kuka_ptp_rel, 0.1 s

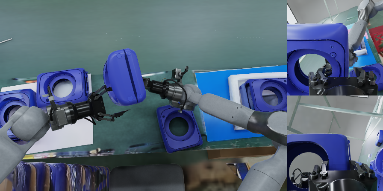R joints -155 -48 95 91 152 -13 -51, 516 87 261, 18 94 29, 29 23 -93, 49. L joints 77 22 -48 -121 -79 -5 34, 415 64 316, 31 -88 -37, -92 -18 -34, 74. Camera 182 14 1045, 32 -2 -95, -5 -100 0

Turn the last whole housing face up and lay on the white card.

R: GRIP(7.4)
L: PTP_REL {A1 0.83, A2 0.70, A3 -0.47, A4 -0.03, A5 -0.24, A6 -0.43, A7 -0.71}
L: GRIP(73.8)
